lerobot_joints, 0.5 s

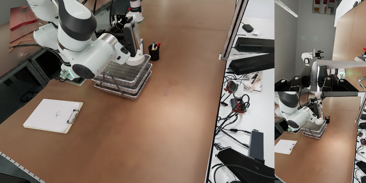R joints -26 14 -4 -108 70 64 -43, 513 31 446, 1 100 -2, 11 -2 -99, 13. Camera 874 -568 739, -37 57 -74, 90 43 -12
{"j1.pos": -25.7, "j2.pos": 13.6, "j3.pos": -3.8, "j4.pos": -108.0, "j5.pos": 70.4, "j6.pos": 64.3, "j7.pos": -42.5, "grip.pos": 21}

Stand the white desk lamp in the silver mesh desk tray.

{"j1.pos": -26.4, "j2.pos": 15.6, "j3.pos": -5.0, "j4.pos": -111.4, "j5.pos": 67.3, "j6.pos": 65.1, "j7.pos": -48.2, "grip.pos": 0}
